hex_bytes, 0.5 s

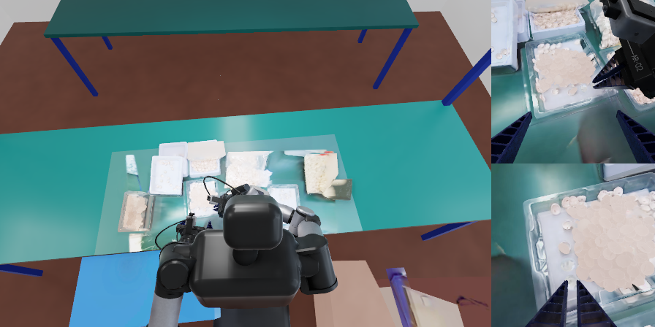R -182 1367 463, -70 71 7, 10 0 100, 13. L -243 1280 374, 10 56 83, 99 1 -13, 103. Camera 1390, -1 88 47, 100 1 0

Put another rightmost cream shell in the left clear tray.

8038107FC7EE80A7F1BB8800800800800800800000
